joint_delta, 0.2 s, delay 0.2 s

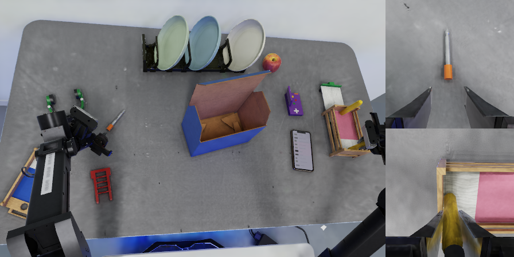R joints -31 130 127 -86 -1 -118, 383 -526 108, 0 0 -100, 100 -5 0, 17. L joints 17 107 68 -24 30 45, 436 344 57, 52 -36 -77, -57 -82 -1, 35. Camera 145 206 860, 35 -18 -92, -5 -98 17

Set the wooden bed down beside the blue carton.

R521459537423495556483 L500500500500500500501
